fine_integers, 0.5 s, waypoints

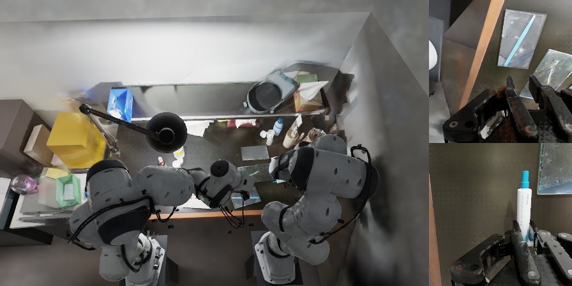R 324 -421 46, 0 0 -100, 100 9 0, 16. L 232 -173 162, 10 -36 -93, 93 36 -4, 28. Camera -181 -16 1259, 53 -2 -85, -4 -100 0
32436,-42120,4553,21226,23147,51,1638,23159,-17345,16193,15857,23396,-3583,2753

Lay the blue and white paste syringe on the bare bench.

31809,-43395,1817,21191,23176,82,33,24334,-18718,10526,20079,22644,-1457,2769
